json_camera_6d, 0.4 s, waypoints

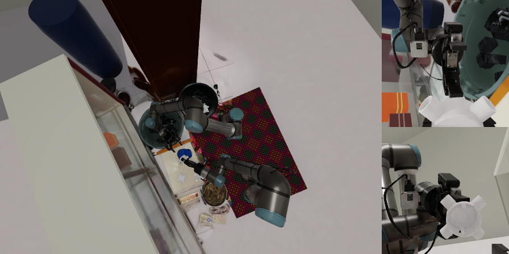R -103 172 1057, 66 65 -38, -69 72 4, 76. L -52 248 999, -81 -35 48, 40 29 87, 52. Camera 1459, -1 -22 -98
{"right": {"position": [-0.103, 0.172, 1.057], "rotation": [-0.305, -0.238, -0.922, -0.690, 0.723, 0.042], "gripper": 0.076}, "left": {"position": [-0.052, 0.248, 0.999], "rotation": [0.442, -0.892, 0.095, 0.396, 0.289, 0.872], "gripper": 0.052}}

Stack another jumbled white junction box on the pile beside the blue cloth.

{"right": {"position": [-0.093, 0.189, 1.046], "rotation": [-0.402, -0.269, -0.875, -0.693, 0.714, 0.099], "gripper": 0.076}, "left": {"position": [-0.045, 0.238, 0.995], "rotation": [0.452, -0.889, 0.074, 0.378, 0.266, 0.887], "gripper": 0.012}}
